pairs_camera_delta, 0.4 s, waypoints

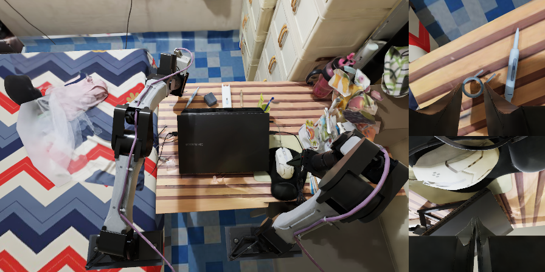R 312 100 851, -29 28 91, -33 87 -37, 0. L -107 -199 1029, 24 -23 94, 92 35 -15, 26. Camera 921, 0 -38 -93

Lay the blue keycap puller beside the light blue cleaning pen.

R: position x=+0 y=+0 z=+0 | L: position x=-1 y=+14 z=+21 rotation rx=-0.8 ry=-0.9 rz=-0.2 grip=+15
